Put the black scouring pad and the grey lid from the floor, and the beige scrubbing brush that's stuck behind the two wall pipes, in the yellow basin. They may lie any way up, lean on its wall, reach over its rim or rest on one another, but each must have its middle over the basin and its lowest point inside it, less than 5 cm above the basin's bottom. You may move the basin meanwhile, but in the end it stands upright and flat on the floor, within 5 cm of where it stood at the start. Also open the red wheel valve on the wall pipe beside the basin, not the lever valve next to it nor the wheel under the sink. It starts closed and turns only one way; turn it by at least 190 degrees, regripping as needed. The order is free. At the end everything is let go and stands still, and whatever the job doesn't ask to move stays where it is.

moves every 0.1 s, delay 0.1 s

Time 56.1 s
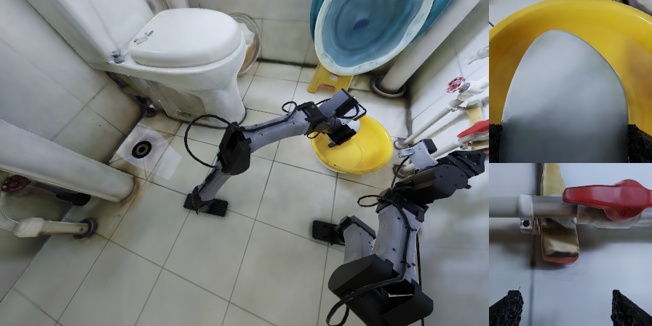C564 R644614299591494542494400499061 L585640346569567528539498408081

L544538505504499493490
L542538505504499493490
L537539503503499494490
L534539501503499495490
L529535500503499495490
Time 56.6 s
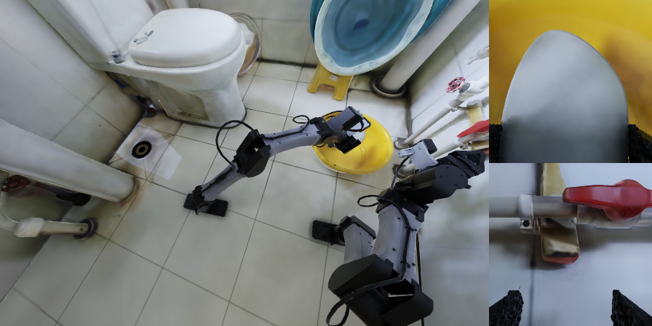C564 R644614299591494542494400499061 L597657346571565528537499407081

L526530501503499495490
L523528501502499495490
L522527501502499495490
L516524500501499497490
L511520498500499499490
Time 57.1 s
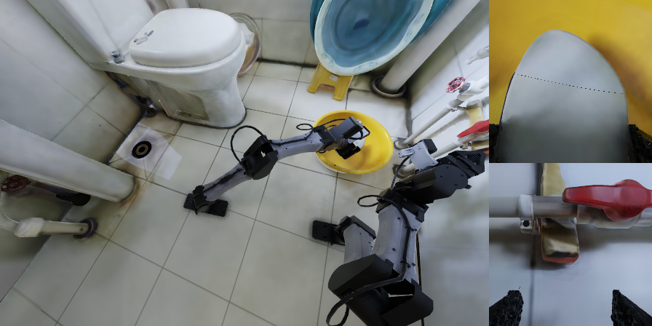C564 R644614299591494542494400499061 L602667346571565527536500407081

L509514498
L509510499
L508512499
L508512499
L507515499
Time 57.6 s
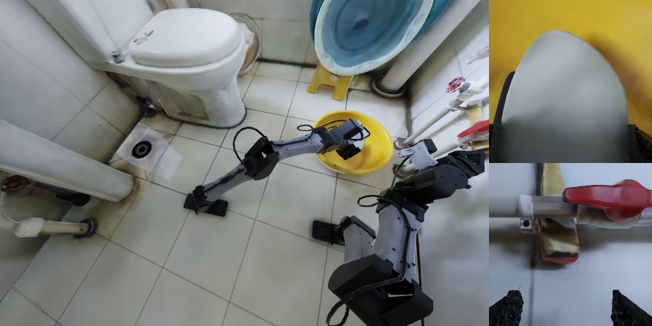C564 R644614299591494542494400499061 L603668345571565527536500407081

L506516499
L504516499
L503510500
L503500501
L503493503501499497490
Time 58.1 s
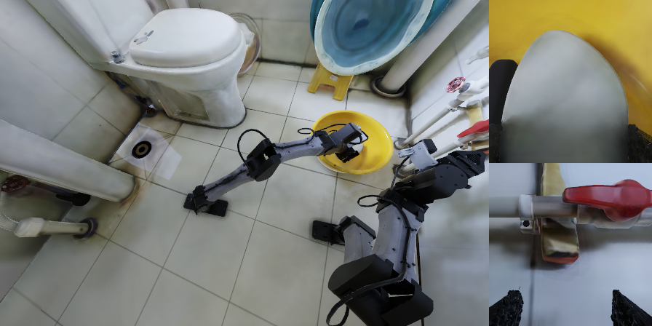C564 R644614299591494542494400499061 L604674344570567527536500407081

L504491503502500497490
L503492502501500497490
L502493501
L501496501
L499498500
